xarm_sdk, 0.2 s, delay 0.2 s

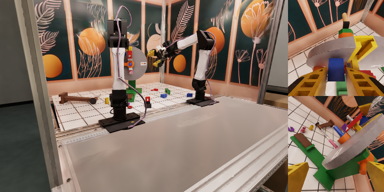R 344 -135 278, 29 92 -28, 77 -4 64, 92. L 427 59 350, 66 -49 -57, -58 -81 2, 26. Camera -667 608 328, 80 -54 -26, -55 -83 0
right.set_servo_cartesian([343.9, -135.4, 278.2, 113.8, -45.6, 145.1])
right.set_gripper_position(838)
left.set_servo_cartesian([426.9, 58.6, 349.7, 177.7, -55.1, -33.7])
left.set_gripper_position(235)

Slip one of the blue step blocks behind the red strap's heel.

right.set_servo_cartesian([343.4, -135.5, 279.3, 113.6, -45.4, 145.3])
right.set_gripper_position(850)
left.set_servo_cartesian([428.3, 59.1, 363.7, 178.5, -58.0, -33.1])
left.set_gripper_position(138)
